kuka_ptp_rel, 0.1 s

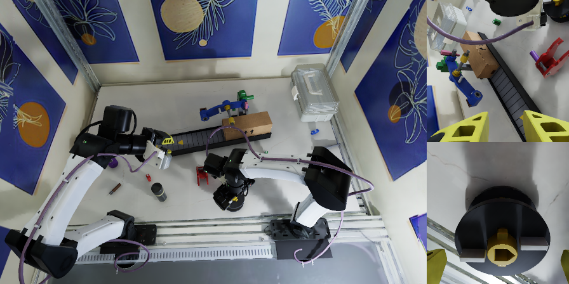R joints 63 89 57 -58 0 22, 118 -80 68, -1 -1 -100, 65 -76 0, 92. L joints -22 59 65 -56 33 97, 209 124 279, 30 -71 -64, -63 35 -69, 25. Camera -196 -23 941, 53 1 -85, -3 -100 -3

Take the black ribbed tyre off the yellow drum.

R: PTP_REL {A1 0.06, A2 0.16, A3 -0.34, A4 0.41, A5 0.00, A6 0.05}
R: GRIP(92.5)
L: GRIP(24.5)
